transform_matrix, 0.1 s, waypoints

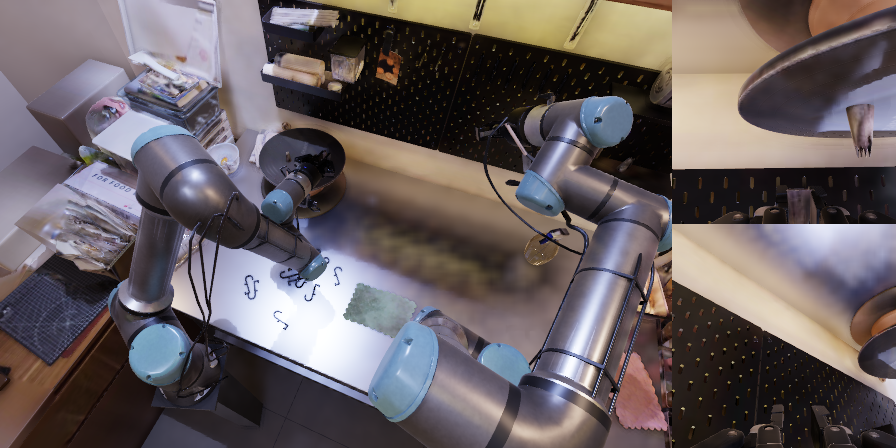R 482 -326 455, 69 27 -67, -36 93 0, 23. L 625 58 199, 90 -33 -29, 34 94 0, 18. Camera -192 -24 1038, 56 3 -83, 6 -100 0
right matrix: -0.629 -0.362 0.688 0.482 -0.243 0.932 0.269 -0.326 -0.739 0.002 -0.674 0.455; gripper: 0.023
left matrix: -0.273 0.342 0.899 0.625 0.102 0.940 -0.327 0.058 -0.957 0.002 -0.291 0.199; gripper: 0.018

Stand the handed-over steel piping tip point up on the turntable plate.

right matrix: -0.627 -0.363 0.689 0.481 -0.244 0.932 0.268 -0.326 -0.739 0.000 -0.673 0.455
left matrix: -0.274 0.332 0.903 0.625 0.100 0.943 -0.316 0.064 -0.956 0.004 -0.292 0.196; gripper: 0.000
